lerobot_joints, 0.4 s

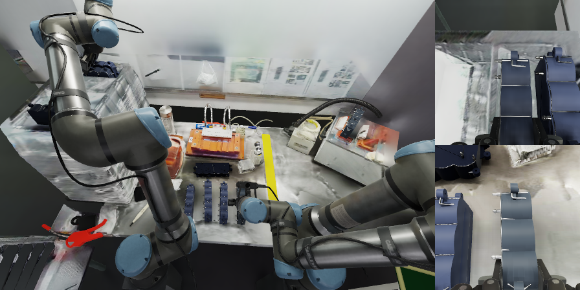R joints -2 -73 -154 -41 61 87, 272 -64 64, 50 0 -86, 0 -100 0, 35. L joints -62 -113 -50 -92 118 -59, 623 624 480, 0 54 -84, 100 0 0, 34. Camera -125 52 947, 63 1 -77, 6 -100 3
{"right_j1.pos": -1.7, "right_j2.pos": -73.5, "right_j3.pos": -154.0, "right_j4.pos": -40.6, "right_j5.pos": 61.3, "right_j6.pos": 87.4, "right_grip.pos": 40, "left_j1.pos": -62.3, "left_j2.pos": -112.8, "left_j3.pos": -50.0, "left_j4.pos": -92.0, "left_j5.pos": 118.0, "left_j6.pos": -58.8, "left_grip.pos": 39}

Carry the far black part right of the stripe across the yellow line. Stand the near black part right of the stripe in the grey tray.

{"right_j1.pos": -1.7, "right_j2.pos": -73.6, "right_j3.pos": -154.1, "right_j4.pos": -40.6, "right_j5.pos": 61.3, "right_j6.pos": 87.4, "right_grip.pos": 57, "left_j1.pos": -62.3, "left_j2.pos": -112.7, "left_j3.pos": -50.2, "left_j4.pos": -91.8, "left_j5.pos": 118.0, "left_j6.pos": -58.8, "left_grip.pos": 56}
